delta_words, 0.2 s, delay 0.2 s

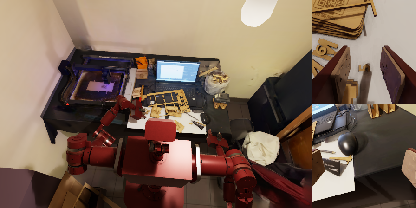R 460 1191 487, 8 39 92, 94 29 -20, 74. L -71 1215 646, 58 82 -1, 0 0 -100, 28. Camera 1268, 1 85 53, 100 -2 0

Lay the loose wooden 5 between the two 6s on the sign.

L down 1 away 1 tipaway 0 close 1
